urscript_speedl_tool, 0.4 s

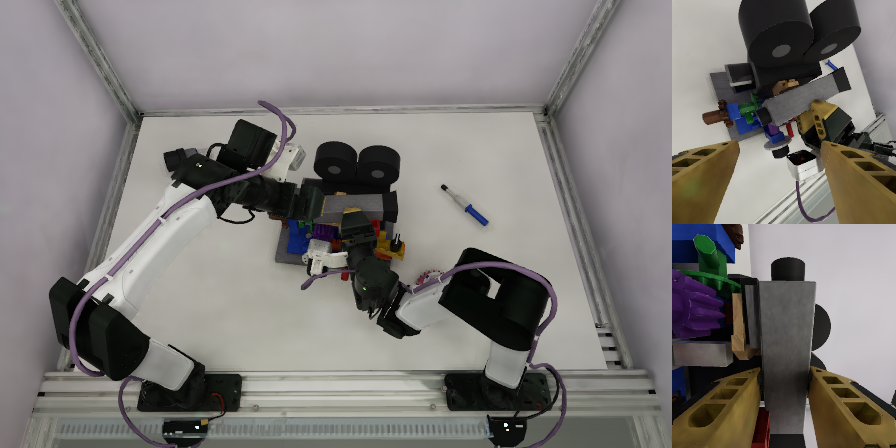R 14 801 471, -20 1 98, -1 -100 1, 40. L -85 729 461, 50 81 30, 84 -36 -41, 80. Camera 966, -2 87 49, 100 2 0

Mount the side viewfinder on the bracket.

speedl(in_tool([-0.006, -0.003, -0.002, 0.02, -0.02, -0.02]), a=5) # right
rq_move(110) # right
speedl(in_tool([0.000, 0.000, 0.000, 0.00, 0.00, 0.00]), a=5) # left
rq_move(36) # left
